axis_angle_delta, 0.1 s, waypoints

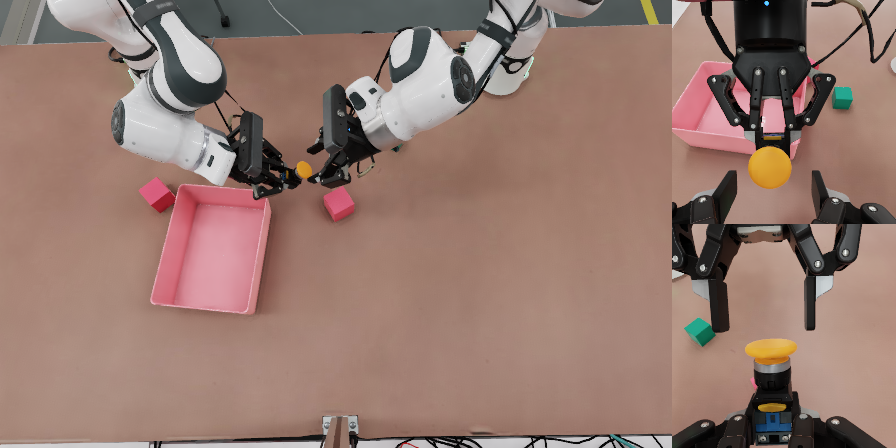R 461 -86 260, -2 70 -71, 100 2 -1, 29. L 455 -34 308, 1 -71 -71, -100 -2 0, 65. Camera 849 24 1054, -33 -1 -94, 2 100 -2

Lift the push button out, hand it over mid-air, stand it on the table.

right position: 0.0 0.0 0.0; rotation: -0.35 -0.70 -0.62 0.6; gripper: 0.0
left position: 0.0 -1.4 -1.1; rotation: 0.12 -0.46 0.88 0.1
